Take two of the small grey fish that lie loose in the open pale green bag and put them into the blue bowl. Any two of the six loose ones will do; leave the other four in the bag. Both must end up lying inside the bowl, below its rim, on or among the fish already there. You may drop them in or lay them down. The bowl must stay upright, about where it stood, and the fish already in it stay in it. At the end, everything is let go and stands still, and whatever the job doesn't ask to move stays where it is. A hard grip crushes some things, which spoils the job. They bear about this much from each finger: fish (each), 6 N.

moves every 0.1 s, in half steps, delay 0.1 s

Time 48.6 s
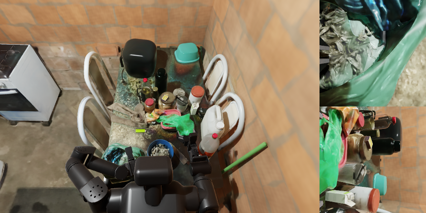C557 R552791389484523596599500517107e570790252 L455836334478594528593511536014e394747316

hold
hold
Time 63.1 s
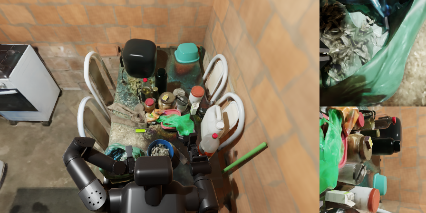C557 R552791389484523596599500517107e570790252 L458833332491597522598504520006e395730323

L500496502e492504491
hold
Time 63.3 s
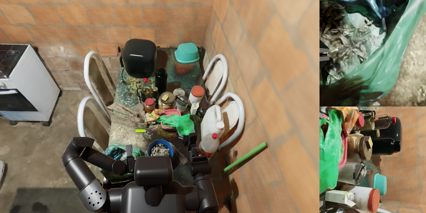C557 R552791389484523596599500517107e570790252 L458831333491597523598504520006e394729323

hold
hold
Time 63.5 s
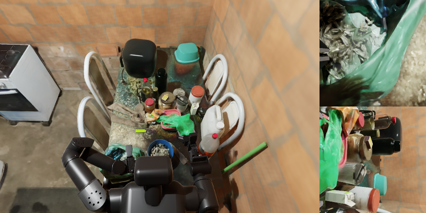C557 R552791389484523596599500517107e570790252 L458831333492597523598504520006e394730322

hold
L498470513503498495500
L496442525504496491500
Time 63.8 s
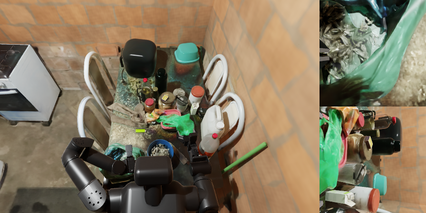C557 R552791389484523596599500517107e570790252 L458831333492597523598504520006e393729322

L514422544508494488500
L532416555508494488500
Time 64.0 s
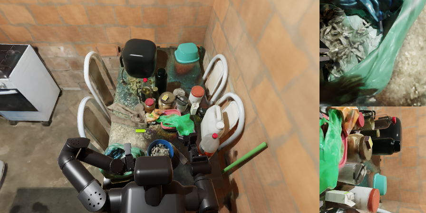C557 R552791389484523596599500517107e570790252 L458825335495597524598500522006e390726320

L553438547508496490500
L566464539509496492500e529514525
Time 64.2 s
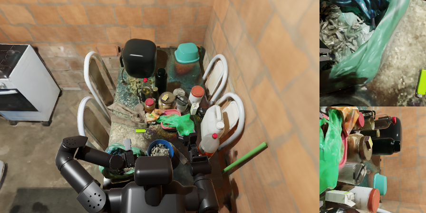C557 R552791389484523596599500517107e570790252 L462817340498597526597496524006e390723320

L567482522505498493500e536526530
L569490520503498491500
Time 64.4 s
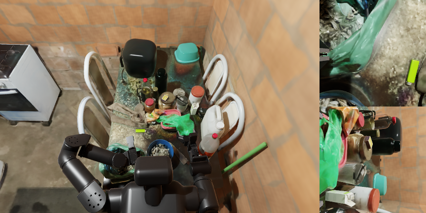C557 R552791389484523596599500517107e570790252 L468814344499596529597493525006e393724323

L571490520503496491500
L569490520503496493500
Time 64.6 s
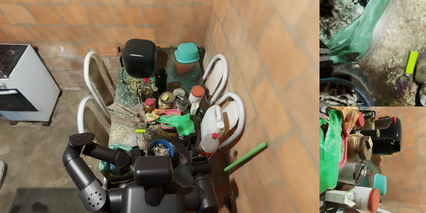C557 R552791389484523596599500517107e570790252 L473813346501596530596491526006e396725325

L571496520503498493500
L573500521505498493500
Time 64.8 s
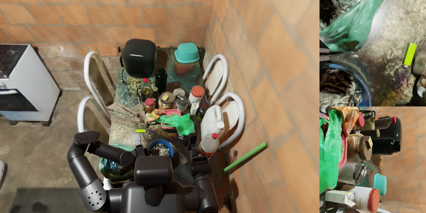C557 R552791389484523596599500517107e570790252 L481812349503595531595487528006e403727329

L569502520505498493500
L566516516503498493500
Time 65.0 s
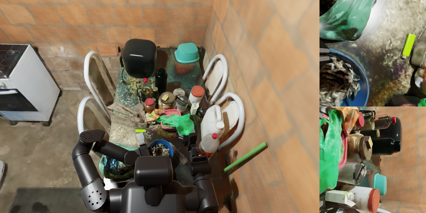C557 R552791389484523596599500517107e570790252 L488811351506594533595485528006e408729332

L562530517503496493500
L555536512501498494500
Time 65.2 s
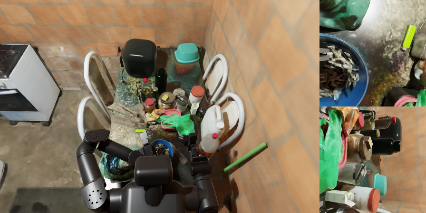C557 R552791389484523596599500517107e570790252 L493812353507594534594482529006e412731334

L536524506
L523524504
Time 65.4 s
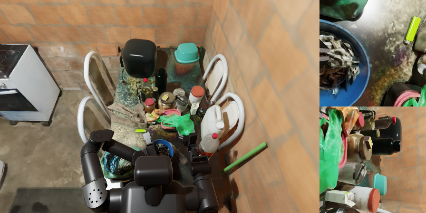C557 R552791389484523596599500517107e570790252 L499816355509593535593480529006e418735335

L521528504
L521528502
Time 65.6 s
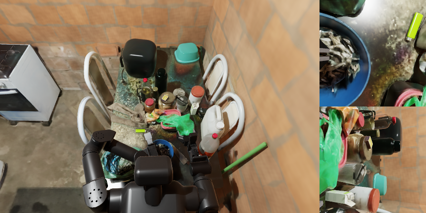C557 R552791389484523596599500517107e570790252 L502818356509593535593480529006e420736335

L516524501e513528496
L513520502e509526494
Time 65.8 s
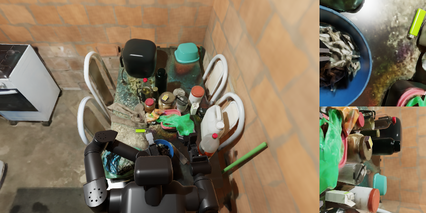C557 R552791389484523596599500517107e570790252 L504821356509593535593480529006e422738335

L510518500
L510514500
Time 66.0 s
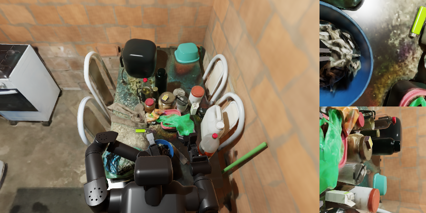C557 R552791389484523596599500517107e570790252 L504822356509593535593480529006e422740335

L513512502
L513514502
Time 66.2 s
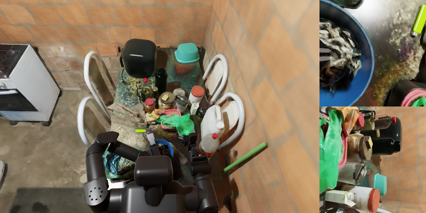C557 R552791389484523596599500517107e570790252 L505824356509593535593480530006e423741335

L510512500
L506508499
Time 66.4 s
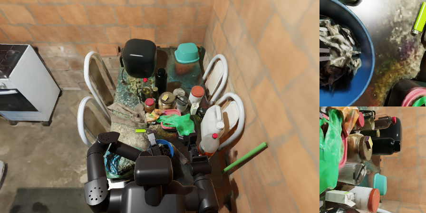C557 R552791389484523596599500517107e570790252 L506825357509593535593480530006e425742335

L502504500e497512494
Le497510494
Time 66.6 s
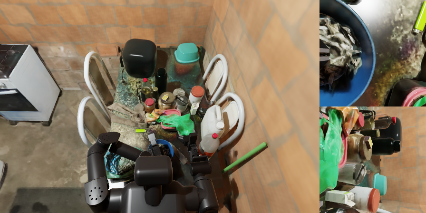C557 R552791389484523596599500517107e570790252 L507825357509593535593480529006e425743335

hold
hold
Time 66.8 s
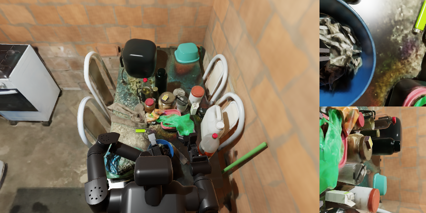C557 R552791389484523596599500517107e570790252 L507825357509593535593480529006e425744335

hold
L500500500502498500534
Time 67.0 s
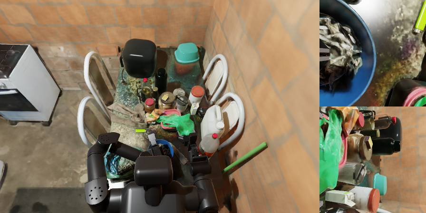C557 R552791389484523596599500517107e570790252 L507826357509593535593480529006e425744335

L500500500502498500534
L501502496500500500524
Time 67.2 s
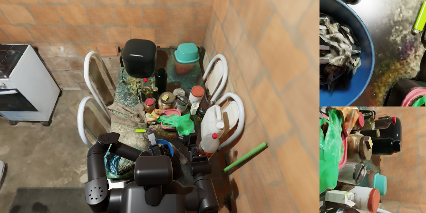C557 R552791389484523596599500517107e570790252 L507825357509593536593479530015e425744334

L499500496500502500508
hold
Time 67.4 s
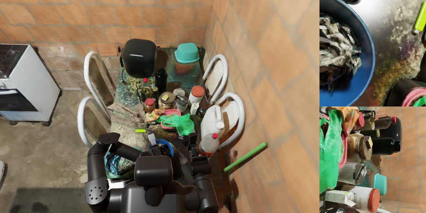C557 R552791389484523596599500517107e570790252 L507826357509593536593479530038e425744334

hold
hold
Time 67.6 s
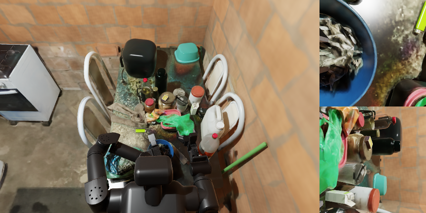C557 R552791389484523596599500517107e570790252 L507826356509593535593480529040e425744334

hold
L499468496
L498438490
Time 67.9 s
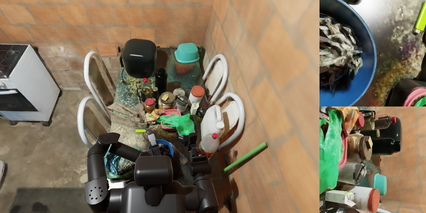C557 R552791389484523596599500517107e570790252 L507825356509593535593480529040e424743335

L500408488
L497396486
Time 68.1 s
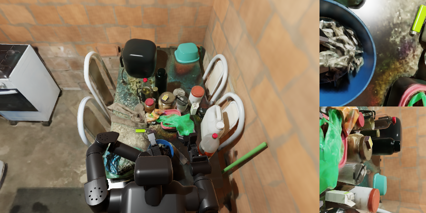C557 R552791389484523596599500517107e570790252 L506818355509593535593480529040e423740335

L497390486
L497390486
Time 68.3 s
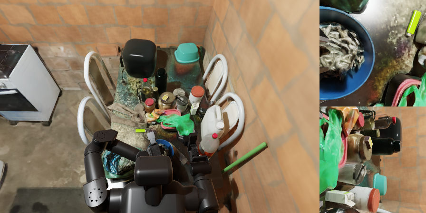C557 R552791389484523596599500517107e570790252 L506810353509593535593480530040e422737336

L499432494
L502474502
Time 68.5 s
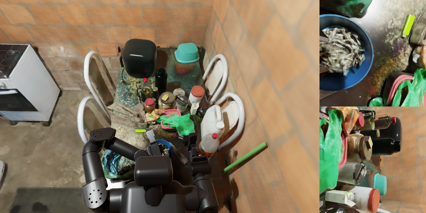C557 R552791389484523596599500517107e570790252 L505798351509593535593480529040e420732337

hold
hold
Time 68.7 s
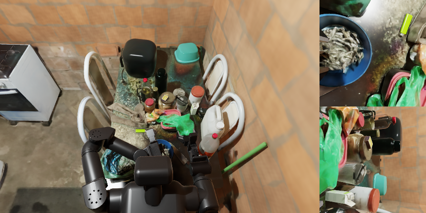C557 R552791389484523596599500517107e570790252 L506797351510593536593479529040e420730337

hold
hold
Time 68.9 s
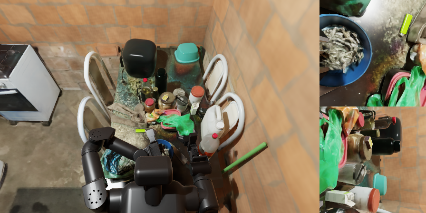C557 R552791389484523596599500517107e570790252 L506797351510593536593479529040e420730337

hold
hold
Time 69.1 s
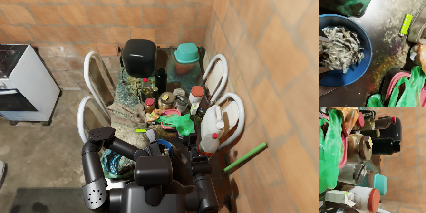C557 R552791389484523596599500517107e570790252 L505797351509593536593479529040e420730337

hold
hold
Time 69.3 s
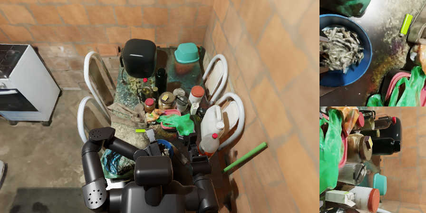C557 R552791389484523596599500517107e570790252 L505797351509593536593479529040e420730337

hold
hold
